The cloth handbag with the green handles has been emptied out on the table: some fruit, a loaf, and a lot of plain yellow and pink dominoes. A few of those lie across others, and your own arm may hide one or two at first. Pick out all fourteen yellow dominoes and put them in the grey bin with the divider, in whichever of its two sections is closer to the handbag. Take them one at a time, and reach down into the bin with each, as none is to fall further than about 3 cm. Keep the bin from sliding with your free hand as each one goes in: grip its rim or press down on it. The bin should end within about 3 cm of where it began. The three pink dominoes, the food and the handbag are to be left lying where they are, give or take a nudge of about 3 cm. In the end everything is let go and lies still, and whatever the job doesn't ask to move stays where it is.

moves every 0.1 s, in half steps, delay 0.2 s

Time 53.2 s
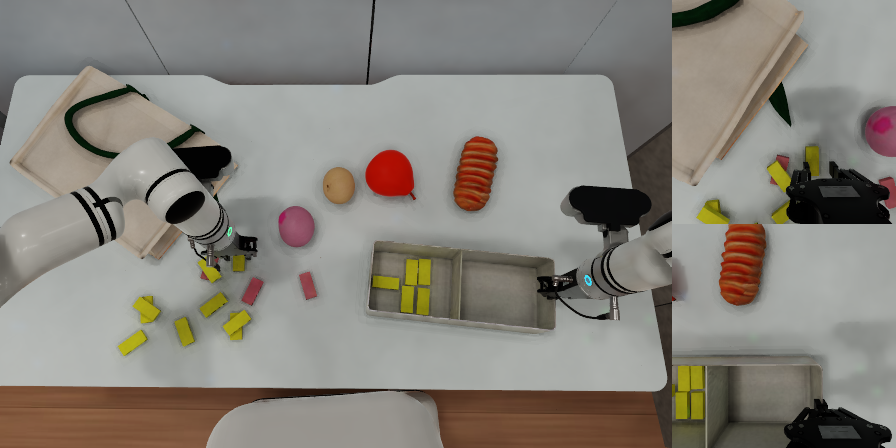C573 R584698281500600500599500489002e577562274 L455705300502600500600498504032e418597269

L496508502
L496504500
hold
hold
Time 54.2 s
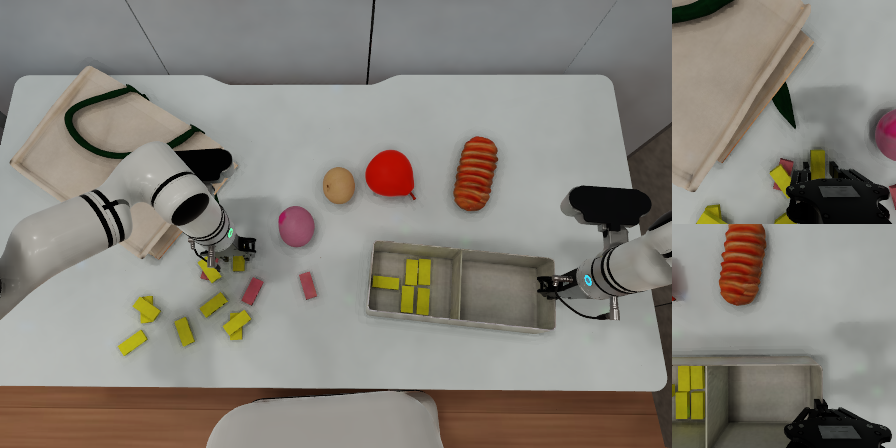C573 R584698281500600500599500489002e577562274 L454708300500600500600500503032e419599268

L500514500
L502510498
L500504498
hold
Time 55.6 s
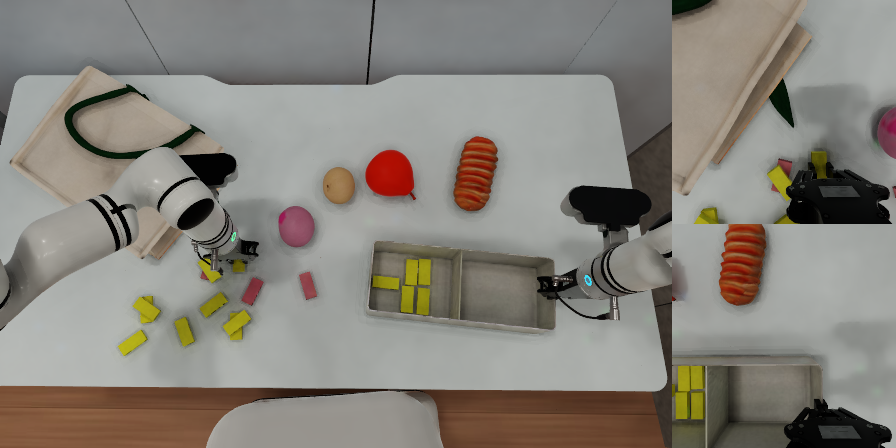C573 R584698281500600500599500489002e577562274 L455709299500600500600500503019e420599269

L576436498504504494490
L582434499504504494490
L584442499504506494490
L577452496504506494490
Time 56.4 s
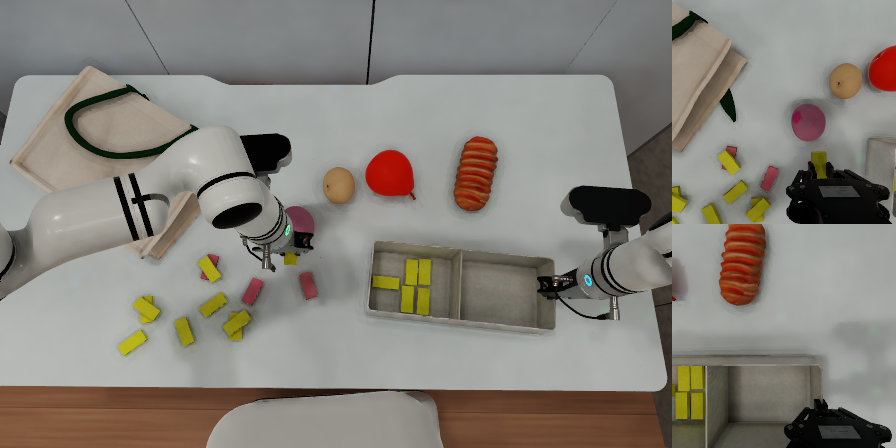C573 R584698281500600500599500489002e577562274 L481688297508600505600492499019e427591274

L573482492504504494490
L573486490504504494490
L573494490503504492490
L573500490503504492490
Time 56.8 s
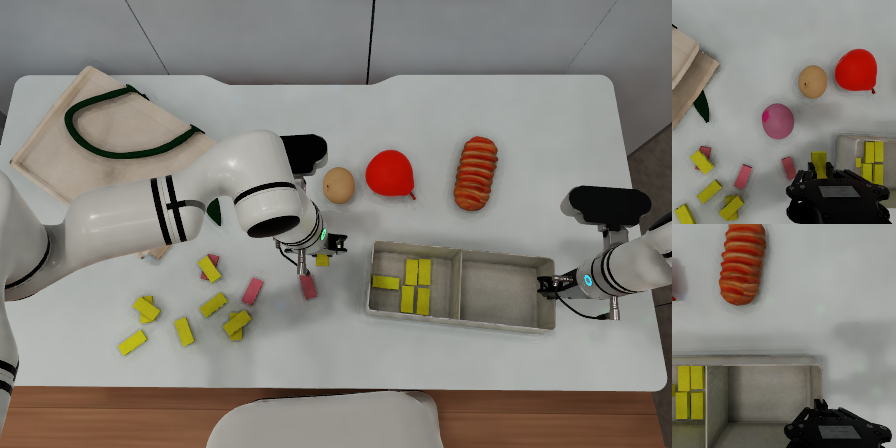C573 R584698281500600500599500489002e577562274 L496684296512599508599488497019e436591275

L571510490504504494490
L573514488505504492490
L569522485503504492490e547530486
L565528485502504494490e548530482
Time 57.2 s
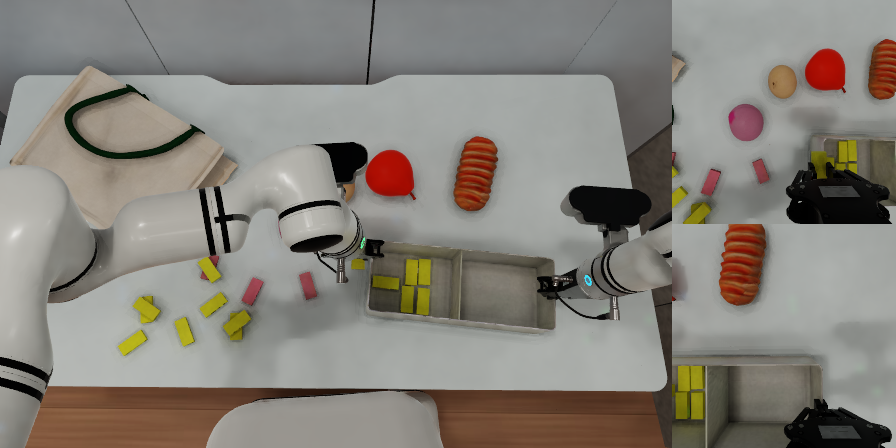C573 R584698281500600500599500489002e577562274 L508685294517598510598483494019e443592274

L565534485502504494490
L565534485504504494490
L557536488504504494490
L551536490502504494490
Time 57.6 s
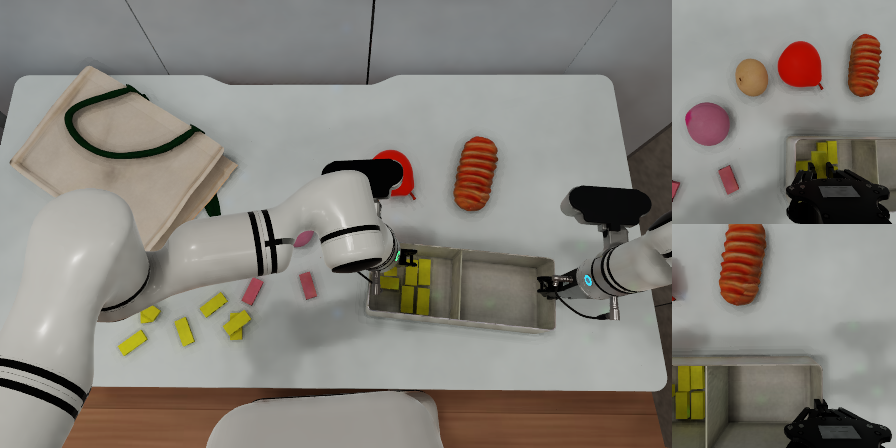C573 R584698281500600500599500489002e577562274 L521691293522597512598479492019e452597271

L529522492
L523520494502502496490
L522524500502504494490
L516520497e514498495
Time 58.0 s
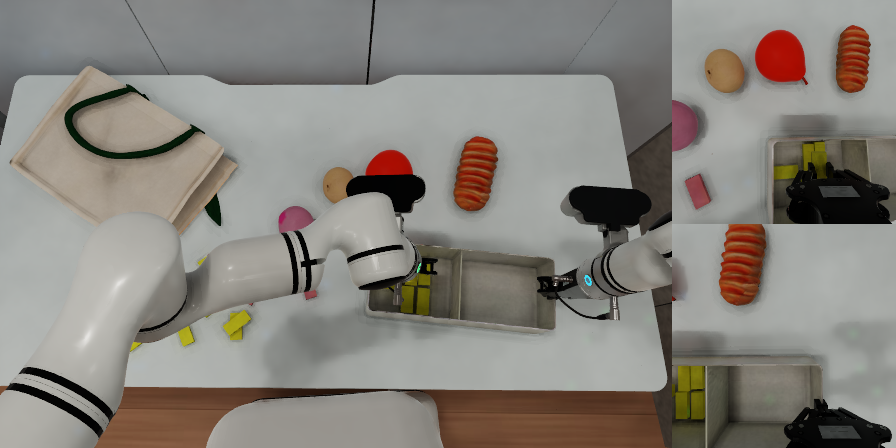C573 R584698281500600500599500489002e577562274 L529697292525596514597476490019e459601268

L512518497500500496490e512494499
L514514503
L508514503502500498490
L508514497
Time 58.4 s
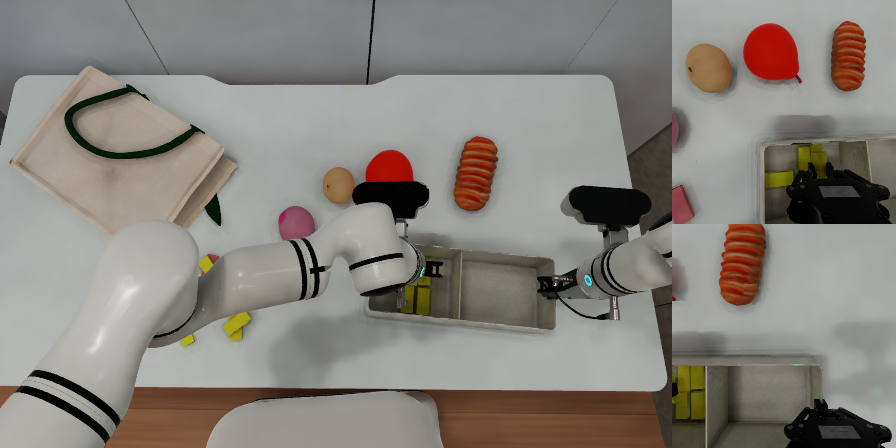C573 R584698281500600500599500489002e577562274 L532701293528595515596473488019e461602266

L506514498
L504514498
L506512496
L508512499e512496497
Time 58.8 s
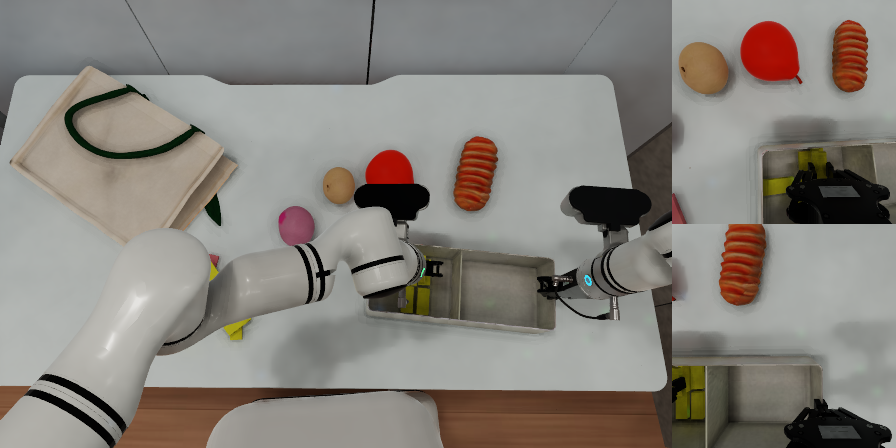C573 R584698281500600500599500489002e577562274 L533704293528595516596474487019e463603265

L506506498e510492501
L506500498
hold
hold
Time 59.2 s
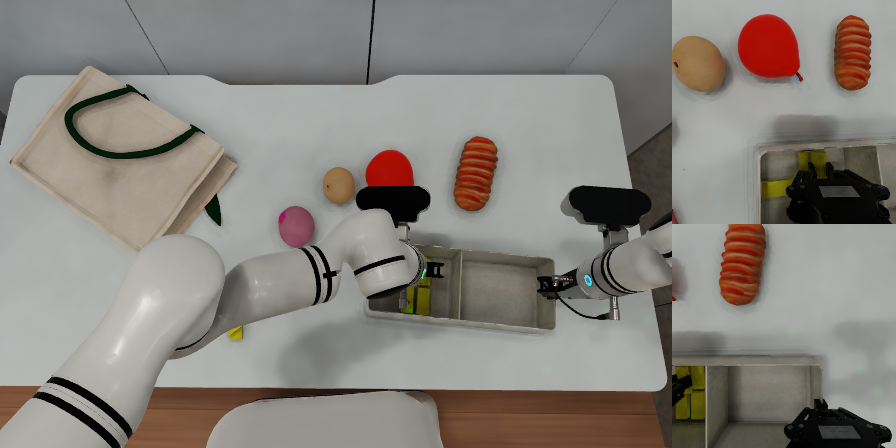C573 R584698281500600500599500489002e577562274 L534705293529595516595473487019e464603264

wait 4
L500500500500500498514
L500498500500500498514
L496498502500500500512
L496496502
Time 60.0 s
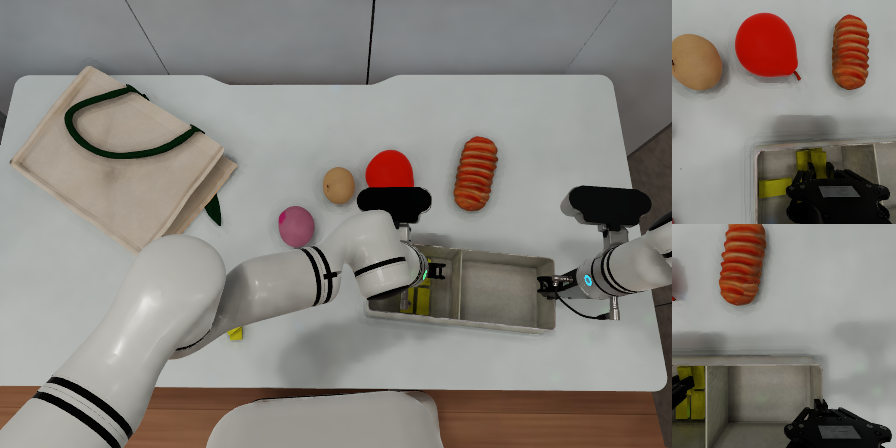C573 R584698281500600500599500489002e577562274 L534705292529594515595472487025e464602265

L492480497
L486466495500504502500
L464446493502510504500e461448541
L449430488502512506500e446434546
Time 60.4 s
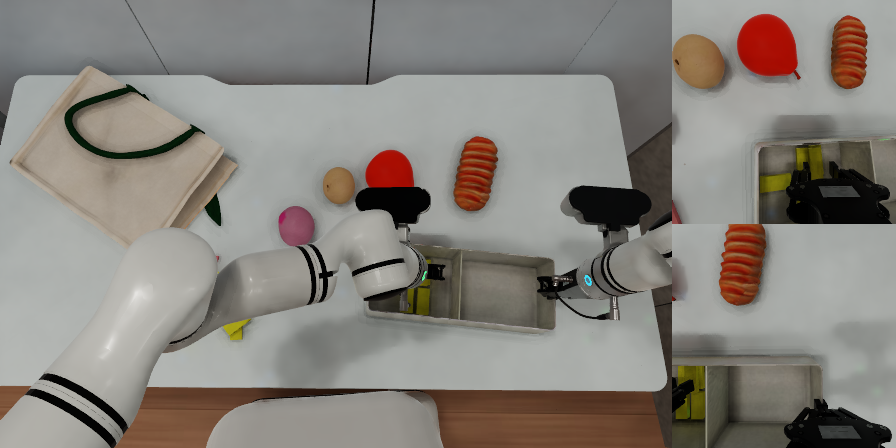C573 R584698281500600500599500489002e577562274 L533703291529595515595473487032e462600267

L433430489502516506500
L425440490502516506500
L421464490499514508500
L425478490499512508500
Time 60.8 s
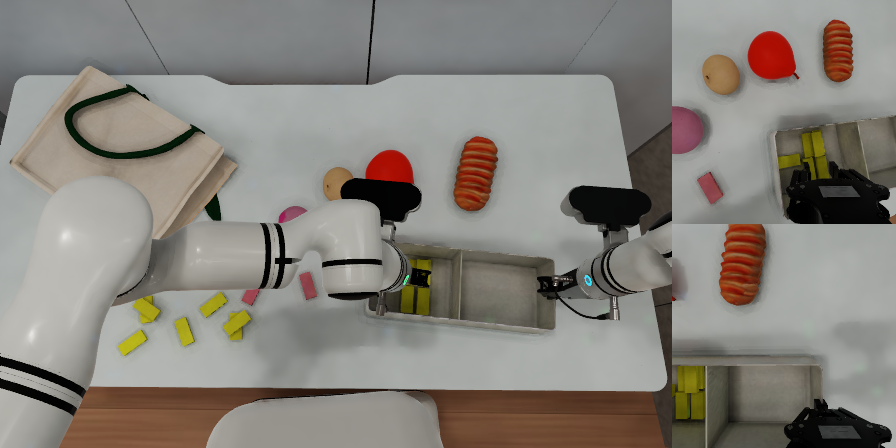C573 R584698281500600500599500489002e577562274 L523691287527596512594476476032e452590274

L425490486499514508500
L425498484499514508500e438500501
L423506484499514508500e438508497
L425510482500514506500
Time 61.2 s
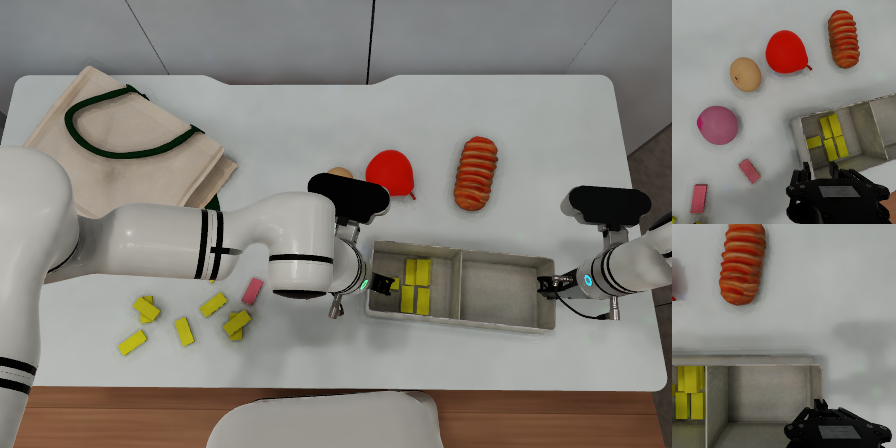C573 R584698281500600500599500489002e577562274 L509686284523597509592482466032e441585276

L425514484500514506500
L429518484500514506500
L429520484497514508500
L429522484497514508500e447522482
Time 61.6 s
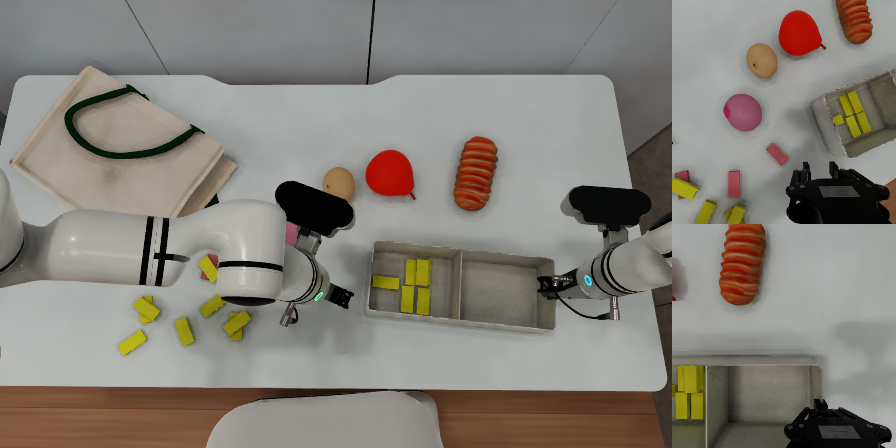C573 R584698281500600500599500489002e577562274 L494689280519598506588486455032e430586275

L431522482500512506500e444528477
L429526478498512506500
L429526480497514508500
L431524482499514508500
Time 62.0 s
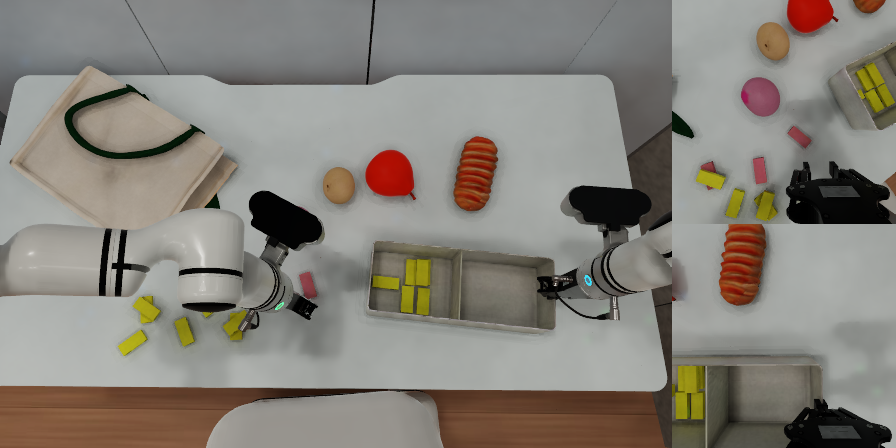C573 R584698281500600500599500489002e577562274 L481693278514599504583490445032e421589273

L435522483500514506500e452524470
L439520485500514506500e452530468
L459516485498506504500
L469514486498508504500
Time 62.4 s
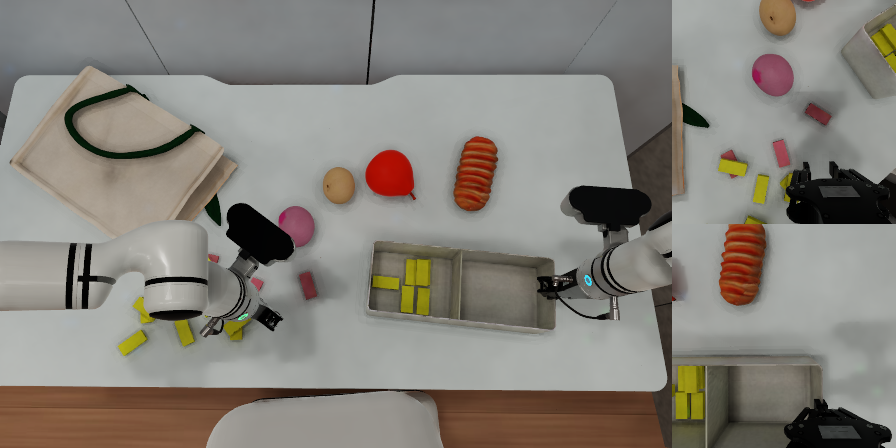C573 R584698281500600500599500489002e577562274 L466698275509600502576495435032e413591269

L469514489500512504500
L473510492500508504500e483516483
L478508494500508504500e485520483
L481510488498508504500
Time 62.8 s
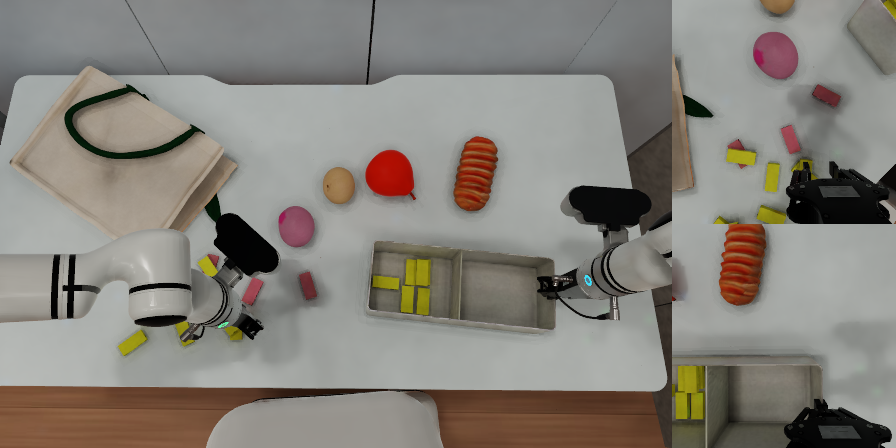C573 R584698281500600500599500489002e577562274 L461701273506600501572497431032e409592266

L483510491498508504500
L487508493500510504500
L489508493500510504500
L490508495500510504500e499520490
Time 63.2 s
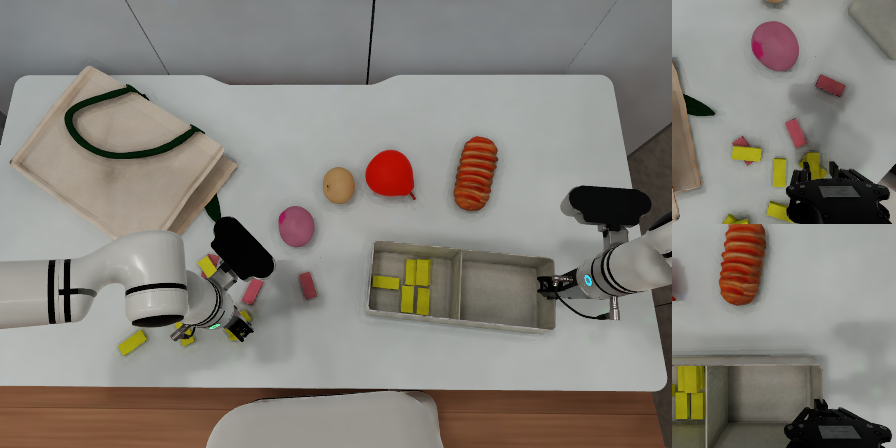C573 R584698281500600500599500489002e577562274 L457702272503600501568498426032e408595264

L492510495500508504500e499524488
L495514492498506502500
L498508494
L500504496
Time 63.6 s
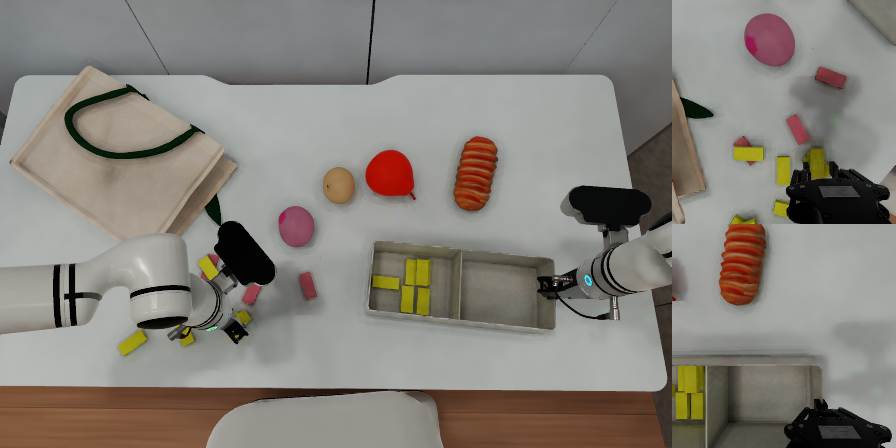C573 R584698281500600500599500489002e577562274 L455704272500600500562500421032e408597263

L502502494
L502500494
L500500494
L500500494
L500500496
hold
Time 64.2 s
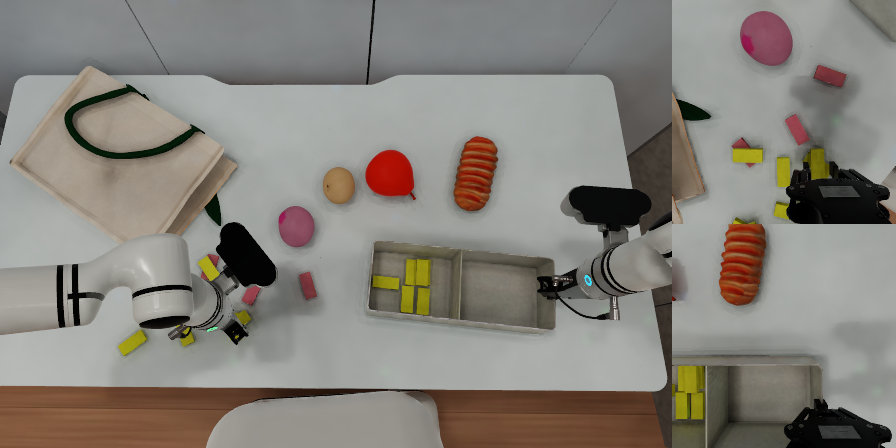C573 R584698281500600500599500489002e577562274 L455705272500600500562500421032e408598263

hold
L500506498
L500514500
L500514500
L502512500
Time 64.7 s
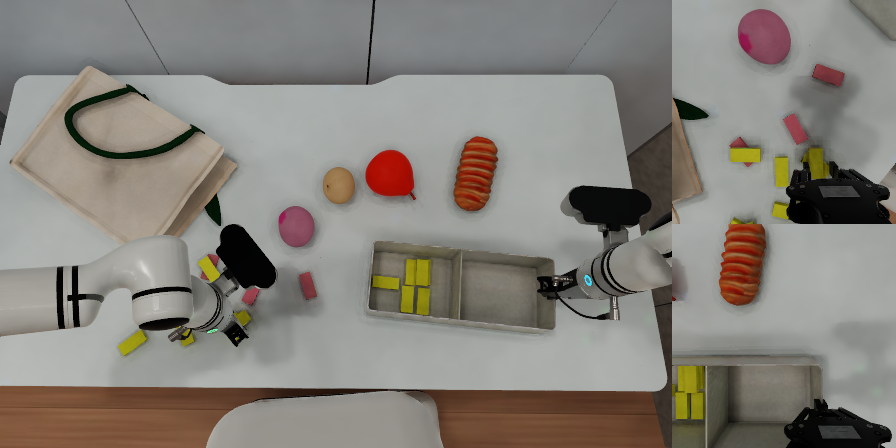C573 R584698281500600500599500489002e577562274 L455706271500600500562500421032e408598263

L502514500e503524488
L502516502e501526486
L500510498
hold
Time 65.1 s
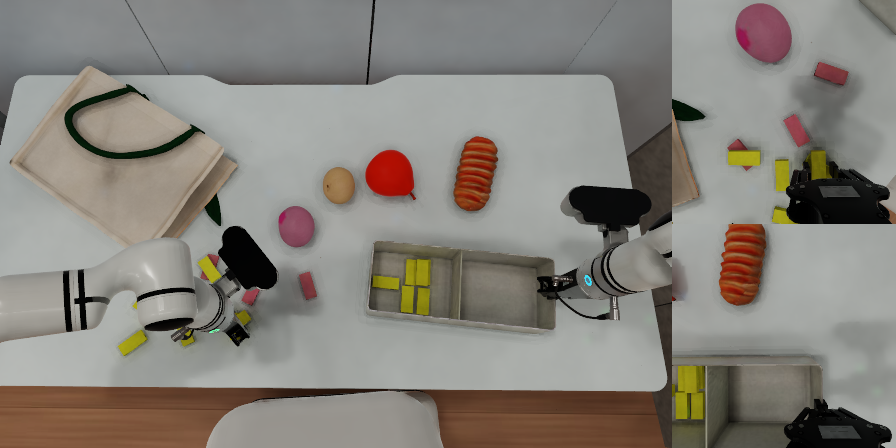C573 R584698281500600500599500489002e577562274 L455708271500600500562500421032e408601262

hold
hold
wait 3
L502500500500498502468
L500500500500498502468
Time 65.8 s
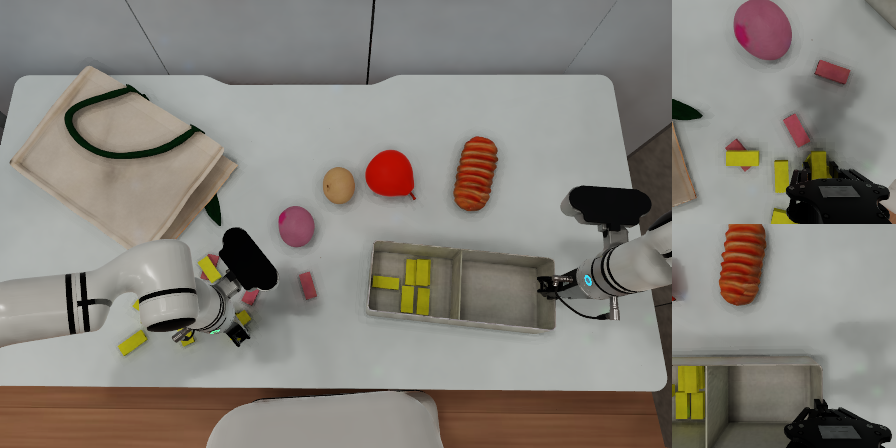C573 R584698281500600500599500489002e577562274 L455709271500600500562500421032e408602261

L502500502500500500481
L500500502500500500482
L504482502500500500482
L508464503500502500490
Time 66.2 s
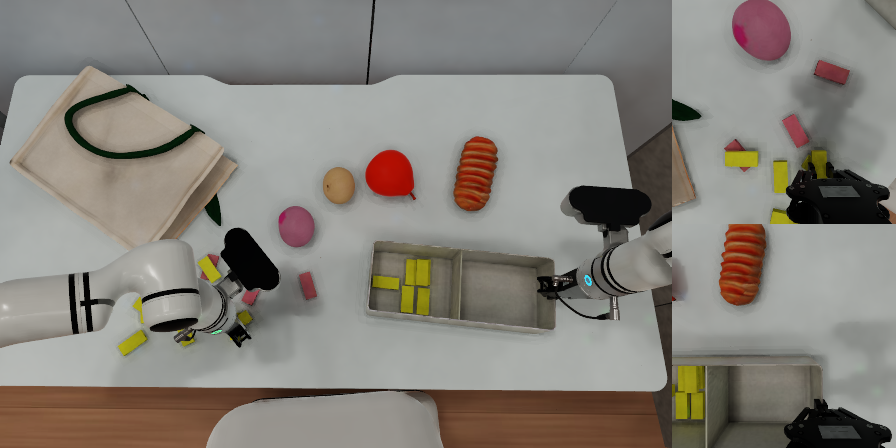C573 R584698281500600500599500489002e577562274 L455709271500600500562500421019e409602261

L531448511502510500490e513486517
L551442516502516500490e530486524
L577438516502520498490
L585438517502522498490
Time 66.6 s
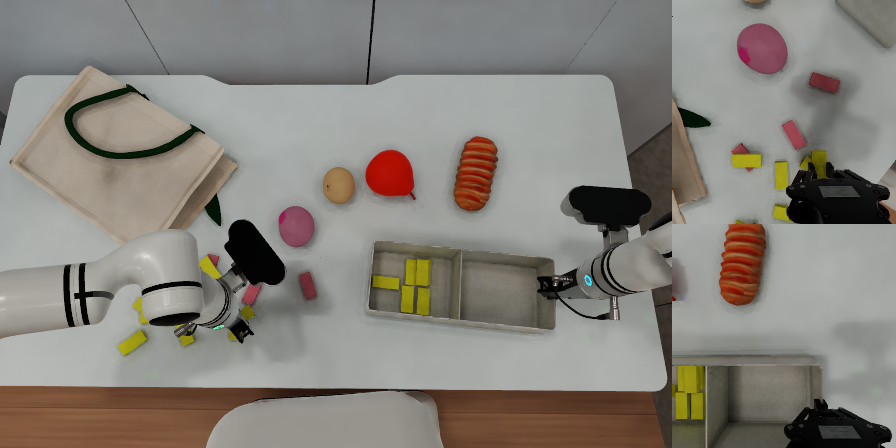C573 R584698281500600500599500489002e577562274 L459701273500600501559501419019e411599264

L593438519504522498490
L591438521504522500490
L587444519502522498490
L581450516502522498490
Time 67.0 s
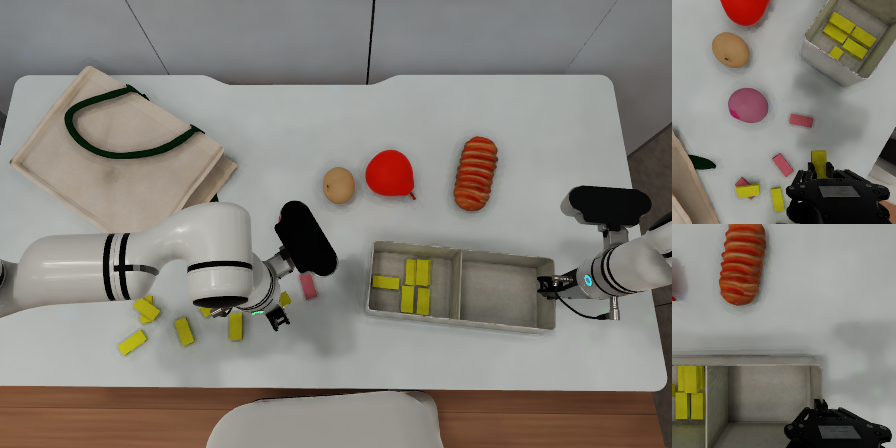C573 R584698281500600500599500489002e577562274 L476689277501600503547502412019e423595271

L569458512502520500490
L565462509502520500490e560488507
L561468509502520500490e558490503
L562472507502520500490
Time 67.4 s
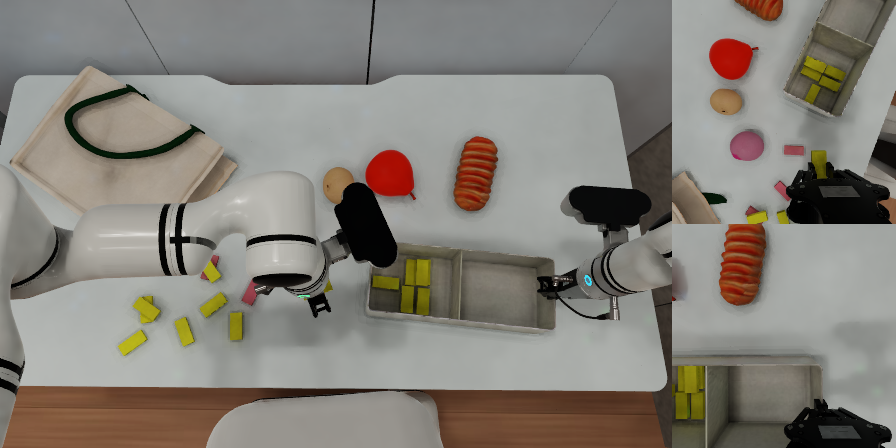C573 R584698281500600500599500489002e577562274 L491679281503600504534503406019e437589275

L564476507502520500490
L568480507504520498490
L562506505502520498490
L558530505502520498490
